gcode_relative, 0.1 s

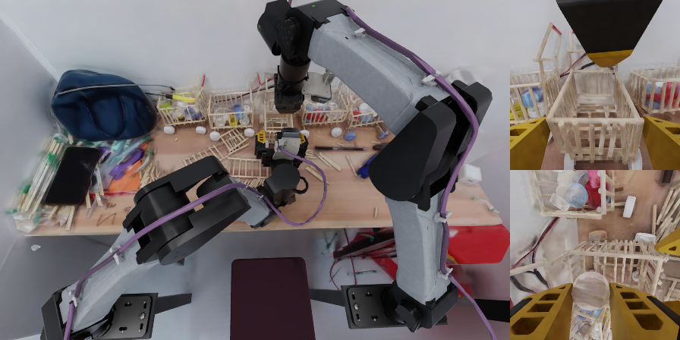R 471 -101 132, 34 -9 -94, -94 2 -34, 29. L 408 -86 73, 100 -3 6, -3 -100 -2, 81. Camera 48 9 540, 47 -4 -88, -3 -100 3

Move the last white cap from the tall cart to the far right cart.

T1 G91 G1 X0.2 Y-0.5 Z1.2 A0.1 B-0.1 C-0.1 S24.3
T2 G91 G1 X0.0 Y0.0 Z0.0 A0.0 B0.0 C0.0 S76.9
